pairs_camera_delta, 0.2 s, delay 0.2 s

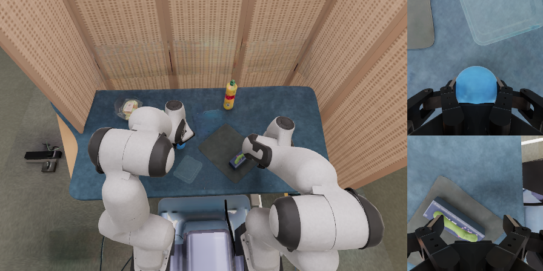R 275 109 1128, -7 48 88, -15 86 -48, 85. L -128 43 1247, -1 53 85, -76 55 -35, 49. Camera 1176, 2 -48 -87

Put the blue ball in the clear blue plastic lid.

R: grip=-1 | L: position x=+44 y=+103 z=-59 rotation rx=+2.9 ry=-0.7 rz=-0.6 grip=-40
